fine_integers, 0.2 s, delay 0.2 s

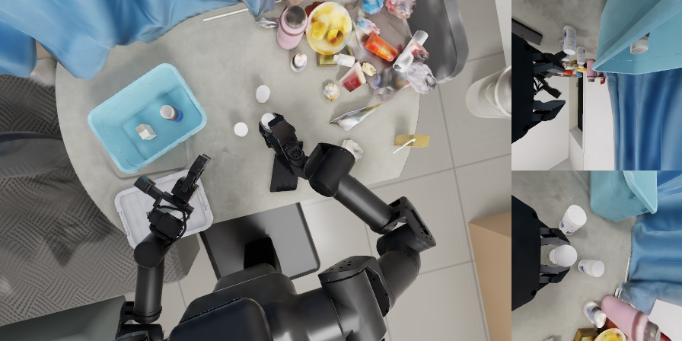R 397 -222 77, 68 17 -71, 24 -97 0, 44. L 352 -5 218, 63 -78 0, 0 0 100, 57. Camera 350 -144 1054, -9 1 -100, -33 -94 2
39692,-22225,7709,-28057,-3416,-11565,4355,35205,-489,21842,15059,5342,5312,5748

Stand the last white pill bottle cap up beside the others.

39689,-22225,7504,-28059,-3400,-11543,0,35199,-500,21853,15070,5353,5316,5788
